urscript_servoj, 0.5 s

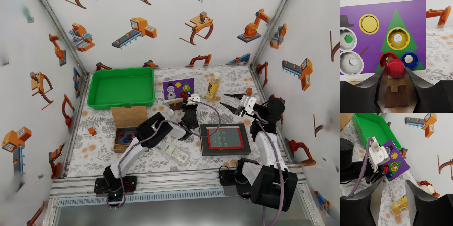R joints -18 53 29 42 -78 -18, 276 -224 278, 49 87 4, 70 -43 57, 36. L joints -58 142 82 75 -59 17, 431 -80 94, 99 6 11, 7 -100 -6, 28. Camera -193 27 950, 52 -1 -85, -5 -100 -2
servoj([-0.3106, 0.9337, 0.5005, 0.7260, -1.3687, -0.3071]) # right
rq_move(159) # right
servoj([-1.0049, 2.4802, 1.4291, 1.3068, -1.0261, 0.3013]) # left
rq_move(180) # left

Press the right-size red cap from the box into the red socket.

rq_move(158) # right
servoj([-0.9913, 2.4830, 1.4406, 1.3458, -1.0595, 0.2994]) # left
rq_move(195) # left
